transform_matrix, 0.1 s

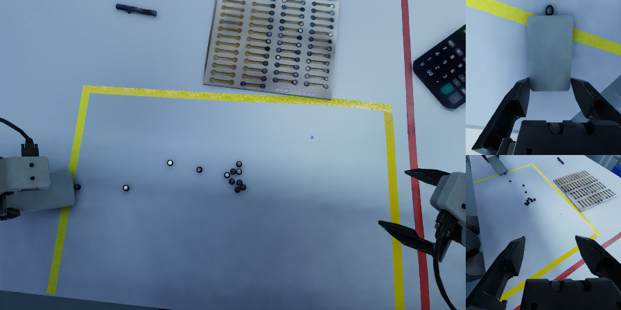R 243 -230 131, 39 68 -62, 86 -51 -1, 79. L 250 366 50, -1 3 -100, -97 -23 1, 62. Camera 159 2 691, 25 1 -97, 3 -100 -1
right matrix: 0.322 0.862 0.391 0.243 0.525 -0.506 0.684 -0.230 0.788 -0.014 -0.616 0.131; gripper: 0.079
left matrix: 0.226 -0.974 -0.014 0.250 -0.973 -0.227 0.032 0.366 -0.035 0.006 -0.999 0.050; gripper: 0.062

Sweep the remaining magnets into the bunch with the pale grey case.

right matrix: 0.322 0.862 0.392 0.243 0.525 -0.507 0.683 -0.230 0.788 -0.014 -0.616 0.131; gripper: 0.080
left matrix: 0.225 -0.974 0.000 0.265 -0.974 -0.225 0.021 0.324 -0.021 -0.005 -1.000 0.051; gripper: 0.021
